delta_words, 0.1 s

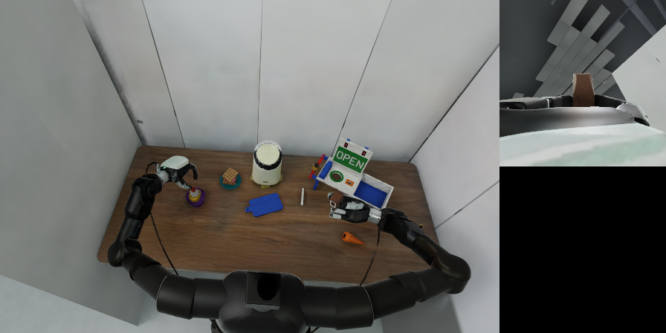R 285 857 447, -51 -82 -24, -70 24 67, 23, tips -42 134 169, -41 182 164, -32 123 100, -54 126 97, -74 129 93. L -232 1019 621, 43 89 -15, 38 -2 93, 33, tips 11 126 179, 13 182 175, 16 127 110, 35 129 106, 53 131 102. Camera 1165, 0 82 57, 100 0 0

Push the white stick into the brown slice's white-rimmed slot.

R right 0 close 23t500500500i500500500m500500500 L right 33 up 18 away 9 tipaway 6 cw 4 tipleft 3 open 9
